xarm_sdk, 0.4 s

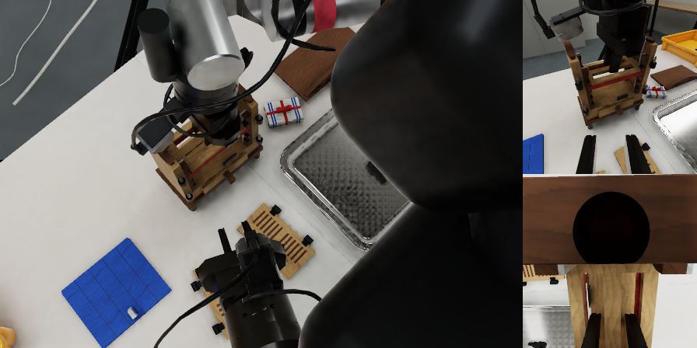R 403 -7 175, 4 10 -99, 100 -6 3, 19. L 240 79 208, 87 -45 -19, -46 -89 1, 24. Camera 106 162 884, 24 -24 -94, -71 -71 0
right.set_servo_cartesian([403.1, -6.8, 175.1, 178.1, -5.9, 86.5])
right.set_gripper_position(383)
left.set_servo_cartesian([239.6, 79.3, 207.8, 177.3, -78.9, -24.5])
left.set_gripper_position(487)

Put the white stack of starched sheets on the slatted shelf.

right.set_servo_cartesian([402.3, -6.9, 228.6, 178.2, -6.0, 86.1])
right.set_gripper_position(360)
left.set_servo_cartesian([239.7, 79.2, 207.8, 177.2, -78.9, -24.5])
left.set_gripper_position(482)
